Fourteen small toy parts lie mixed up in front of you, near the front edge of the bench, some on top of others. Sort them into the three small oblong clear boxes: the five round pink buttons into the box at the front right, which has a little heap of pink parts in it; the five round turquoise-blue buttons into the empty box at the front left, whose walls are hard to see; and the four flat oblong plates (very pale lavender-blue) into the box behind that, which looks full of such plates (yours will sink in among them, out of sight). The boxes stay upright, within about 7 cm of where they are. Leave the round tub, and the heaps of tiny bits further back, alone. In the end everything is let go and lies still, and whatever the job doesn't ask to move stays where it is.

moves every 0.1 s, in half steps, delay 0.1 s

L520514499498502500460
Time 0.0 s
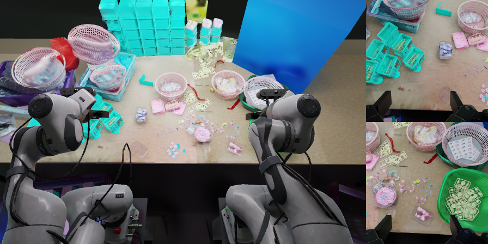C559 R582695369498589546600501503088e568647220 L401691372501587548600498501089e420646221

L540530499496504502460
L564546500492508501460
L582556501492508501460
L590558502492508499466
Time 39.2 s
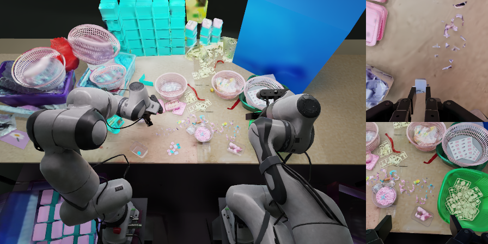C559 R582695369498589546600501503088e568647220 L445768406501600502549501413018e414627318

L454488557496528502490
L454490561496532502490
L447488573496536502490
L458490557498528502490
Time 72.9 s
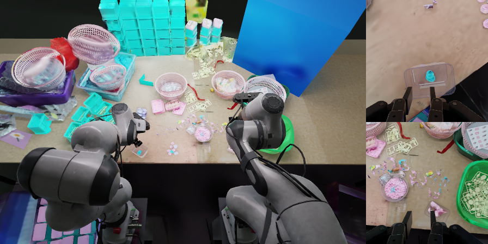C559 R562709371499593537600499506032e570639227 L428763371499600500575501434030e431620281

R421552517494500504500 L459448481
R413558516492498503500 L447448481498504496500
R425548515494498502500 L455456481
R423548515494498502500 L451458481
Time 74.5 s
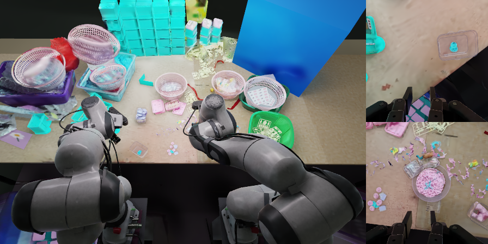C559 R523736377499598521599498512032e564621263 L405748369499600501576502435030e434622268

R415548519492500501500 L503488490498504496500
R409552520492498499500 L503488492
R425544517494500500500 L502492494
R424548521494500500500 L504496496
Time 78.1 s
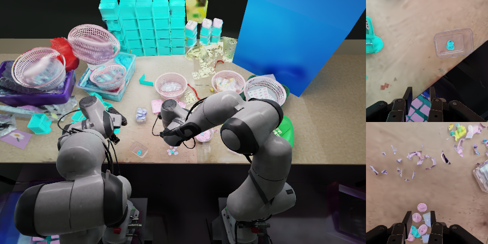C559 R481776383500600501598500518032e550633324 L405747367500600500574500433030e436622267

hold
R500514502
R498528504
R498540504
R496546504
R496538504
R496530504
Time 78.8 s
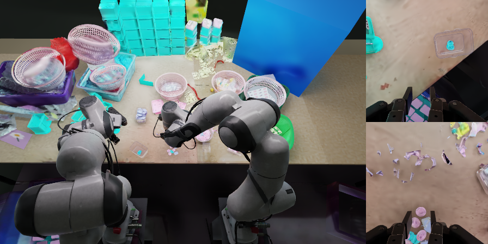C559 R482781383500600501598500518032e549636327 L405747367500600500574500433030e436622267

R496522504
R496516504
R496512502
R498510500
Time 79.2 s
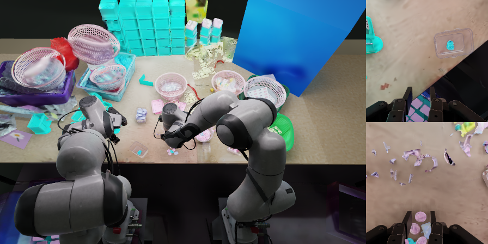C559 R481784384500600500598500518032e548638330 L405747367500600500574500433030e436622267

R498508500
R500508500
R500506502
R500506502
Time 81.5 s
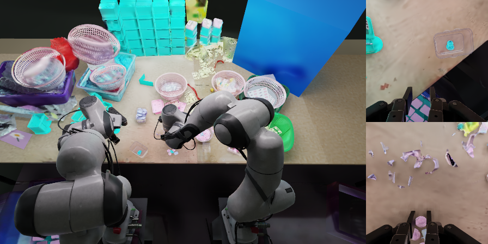C559 R481787384500600501598500518019e547639331 L405747367500600500574500433030e436622267

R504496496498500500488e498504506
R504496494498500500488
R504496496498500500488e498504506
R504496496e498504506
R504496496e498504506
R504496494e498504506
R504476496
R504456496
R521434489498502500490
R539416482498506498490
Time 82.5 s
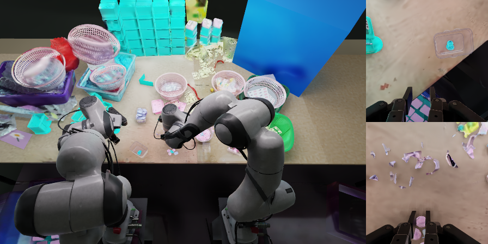C559 R480786385499600501598501517018e548639330 L405747367500600500574500433030e436622267

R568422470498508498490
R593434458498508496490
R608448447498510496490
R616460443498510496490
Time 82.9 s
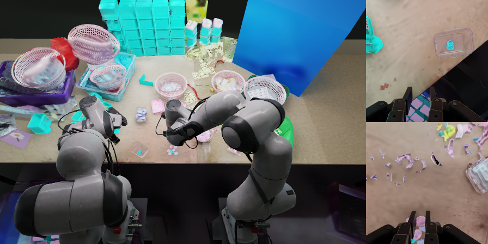C559 R486778384499600501599501512018e552633324 L405747367500600500574500433030e436622267

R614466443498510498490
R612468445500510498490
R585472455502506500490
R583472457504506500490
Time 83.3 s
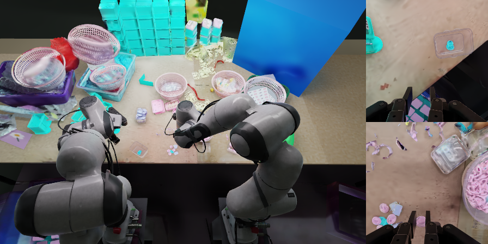C559 R499775379500600499600500506018e556628317 L405747367500600500574500433030e436622267

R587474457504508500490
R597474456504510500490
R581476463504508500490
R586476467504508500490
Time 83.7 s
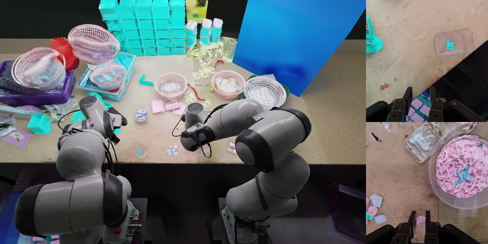C559 R512774374500600498600500500018e558624308 L405747367500600500574500433030e436622267

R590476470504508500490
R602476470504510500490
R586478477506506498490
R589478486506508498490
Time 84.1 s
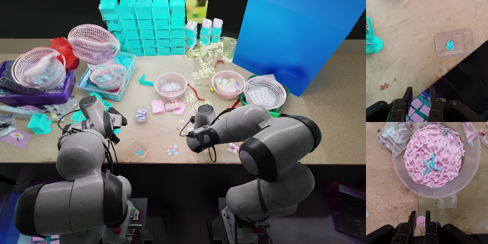C559 R523772370500600498600500494018e560621301 L405747367500600500574500433030e436622267

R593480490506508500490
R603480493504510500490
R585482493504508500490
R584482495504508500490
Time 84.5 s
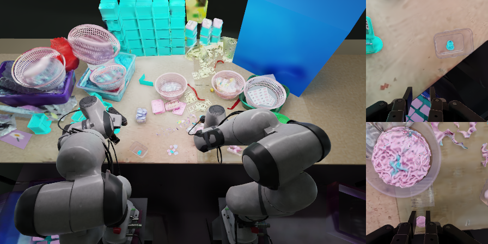C559 R535771370500600498599500489018e561620295 L405747367500600500574500433030e436622267

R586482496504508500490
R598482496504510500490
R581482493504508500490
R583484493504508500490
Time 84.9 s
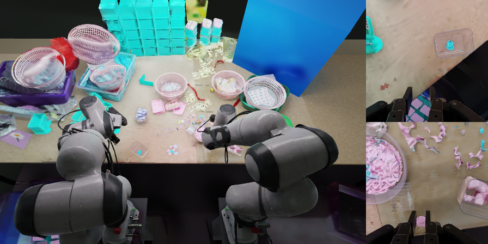C559 R547771371500600499599499484018e563620293 L405747367500600500574500433030e436622267

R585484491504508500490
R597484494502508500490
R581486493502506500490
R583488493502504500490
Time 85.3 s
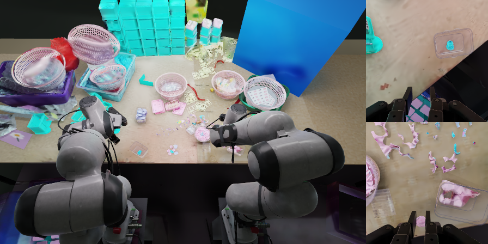C559 R559770371500600499598500478018e565619291 L405747367500600500574500433030e436622267

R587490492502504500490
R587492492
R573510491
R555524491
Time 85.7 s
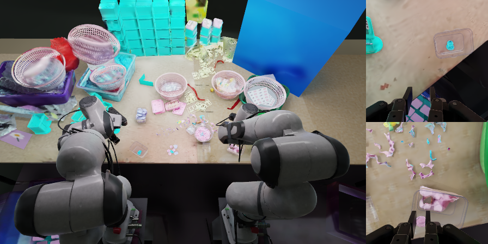C559 R569770372499600499597500474018e567619291 L405747367500600500574500433030e436622267

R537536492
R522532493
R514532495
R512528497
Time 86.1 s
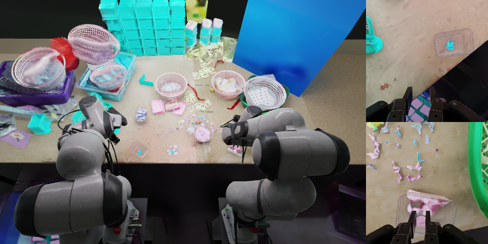C559 R575774371500600500597500474018e569620296 L405747367500600500574500433030e436622267

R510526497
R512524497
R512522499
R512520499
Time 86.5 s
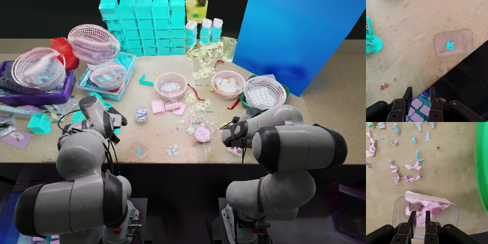C559 R575778371500600499597500475018e570621300 L405747367500600500574500433030e436622267

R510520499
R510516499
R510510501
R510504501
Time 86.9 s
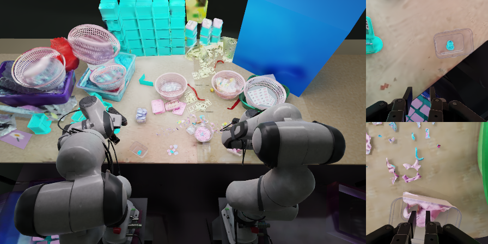C559 R575780370500600499597500476018e571621303 L405747367500600500574500433030e436622267

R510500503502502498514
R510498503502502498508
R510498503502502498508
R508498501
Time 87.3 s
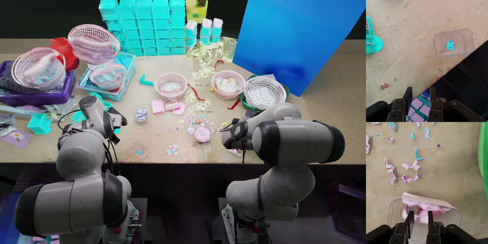C559 R575781371500600500597500476025e571622304 L405747367500600500574500433030e436622267

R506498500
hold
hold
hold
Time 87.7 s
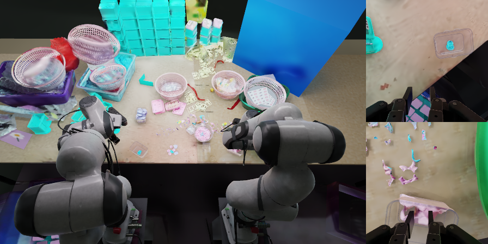C559 R576781371500600500597500475025e571621303 L405747367500600500574500433030e436622267

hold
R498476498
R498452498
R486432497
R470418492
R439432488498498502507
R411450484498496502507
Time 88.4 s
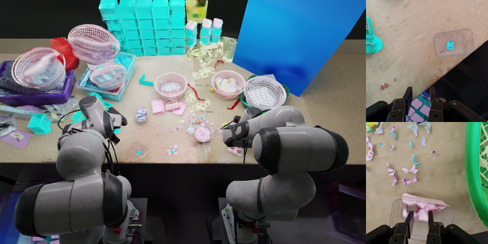C559 R576775372501600501597499475026e569620297 L405747367500600500574500433030e436622267

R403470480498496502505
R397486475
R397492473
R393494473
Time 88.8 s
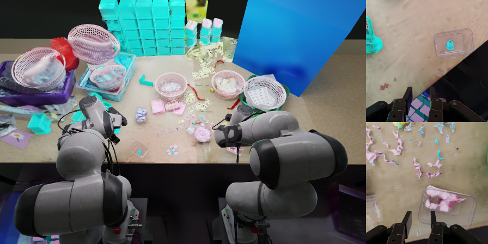C559 R563771372502600501597499477032e566619291 L405747367500600500574500433030e436622267

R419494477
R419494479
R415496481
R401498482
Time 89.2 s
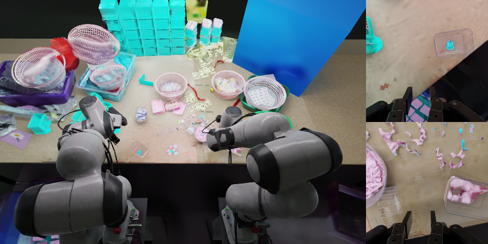C559 R551771370502600501597499477032e563619291 L405747367500600500574500433030e436622267

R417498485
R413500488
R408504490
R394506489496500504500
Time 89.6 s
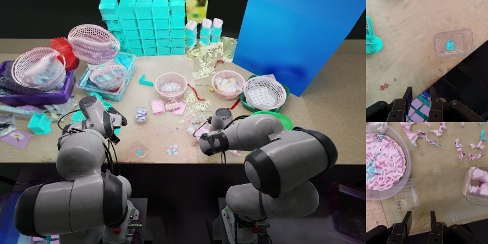C559 R542771368502600502597498477032e562619290 L405747367500600500574500433030e436622267

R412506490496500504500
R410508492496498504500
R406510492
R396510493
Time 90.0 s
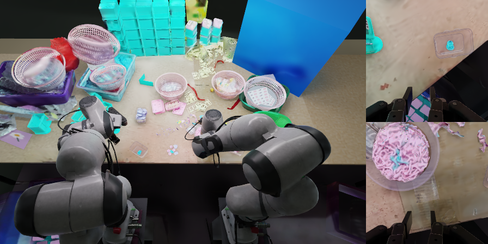C559 R530771366501600502597499477032e560620292 L405747367500600500574500433030e436622267

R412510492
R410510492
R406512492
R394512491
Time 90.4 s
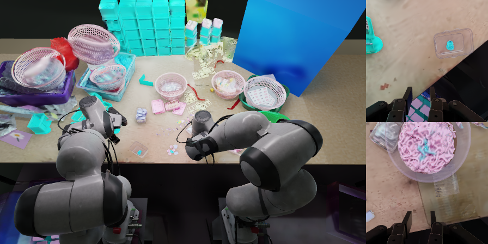C559 R518772366501600502597499478032e558621297 L405747367500600500574500433030e436622267

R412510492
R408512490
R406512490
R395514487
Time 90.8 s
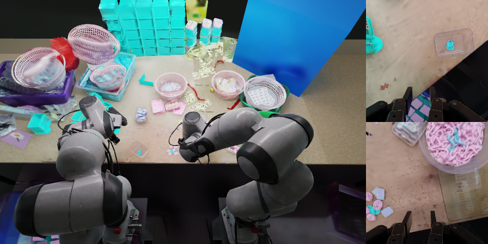C559 R506773365501600502597500478032e557622302 L405747367500600500574500433030e436622267

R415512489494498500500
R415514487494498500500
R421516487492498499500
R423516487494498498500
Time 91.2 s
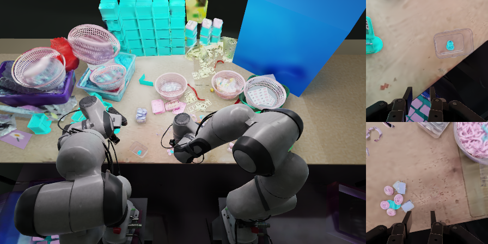C559 R495774364499600503598501478032e555624307 L405747367500600500574500433030e436622267

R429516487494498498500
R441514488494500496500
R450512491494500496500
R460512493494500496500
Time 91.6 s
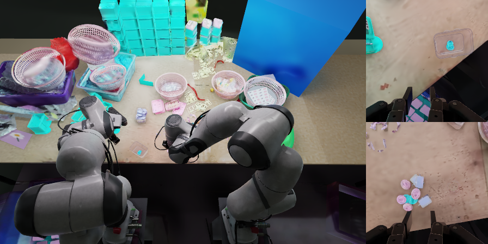C559 R485775363498600503598502479032e552626312 L405747367500600500574500433030e436622267

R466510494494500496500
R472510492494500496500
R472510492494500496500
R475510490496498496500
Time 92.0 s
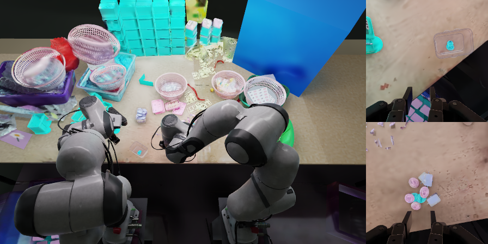C559 R480776363498600502598502478032e550628315 L405747367500600500574500433030e436622267

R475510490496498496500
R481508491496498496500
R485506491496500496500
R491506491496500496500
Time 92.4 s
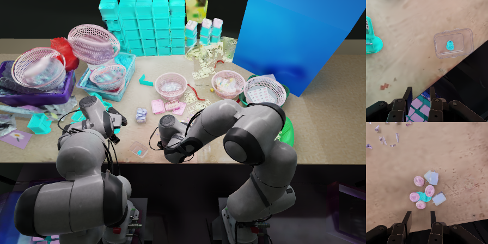C559 R478777363498600502598502479032e549629316 L405747367500600500574500433030e436622267

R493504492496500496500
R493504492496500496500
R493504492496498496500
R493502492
